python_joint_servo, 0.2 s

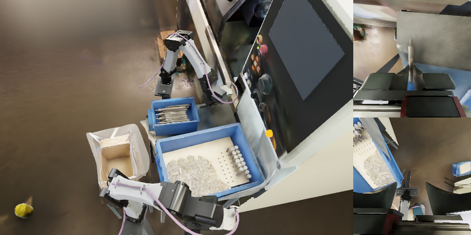R joints -10 85 109 -88 -5 -11, 268 -440 310, 46 0 -89, 3 -100 1, 87. L joints -35 103 64 -45 -24 -59, 276 255 30, 30 28 -91, 44 -89 -13, 12. Camera 216 -602 1223, -8 53 -85, 99 15 0
right.servo_j([-0.175, 1.475, 1.910, -1.536, -0.082, -0.188])
right.gripper.move(0.087)
left.servo_j([-0.614, 1.793, 1.109, -0.794, -0.414, -1.024])
left.gripper.move(0.012)

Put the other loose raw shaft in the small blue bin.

left.servo_j([-0.613, 1.711, 1.417, -1.107, -0.317, -1.012])
left.gripper.move(0.000)
